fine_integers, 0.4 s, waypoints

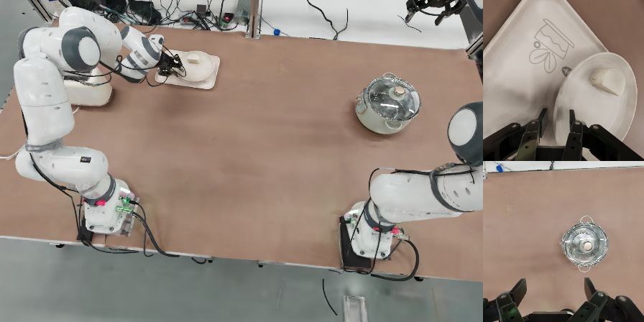R 508 -526 528, 5 0 -100, 0 -100 0, 85. L 665 360 25, 25 -41 -88, 45 -75 48, 33. Camera -263 -20 1119, 39 2 -92, 9 -100 2
50826,-52591,52800,31390,-33,839,8480,66479,36000,2489,25550,7066,1859,3265

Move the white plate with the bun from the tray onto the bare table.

50826,-52593,52803,31390,-35,840,8480,66488,35966,2488,25553,7078,1861,17
